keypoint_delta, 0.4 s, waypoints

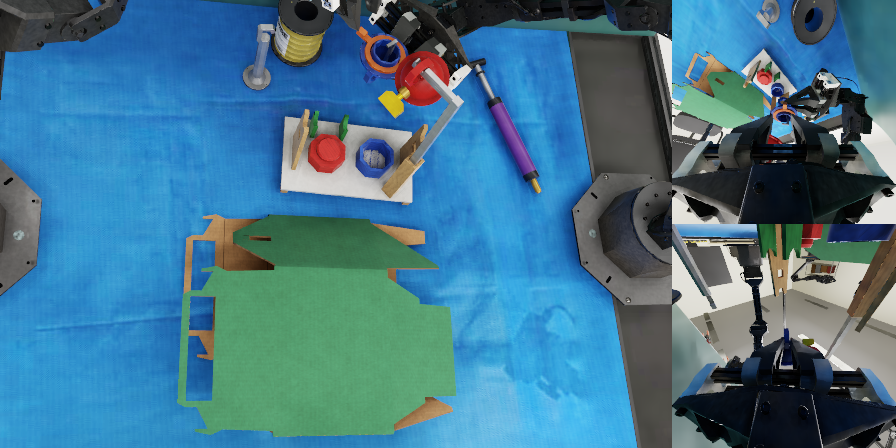R 221 729 452, -71 -20 -67, 69 -1 -73, 6. L 168 639 470, 27 94 -22, 62 0 78, 25. Camera 892, 20 93 30, 98 -21 0

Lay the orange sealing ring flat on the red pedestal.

R500500500505500496496500505 L509527497500501501493500495
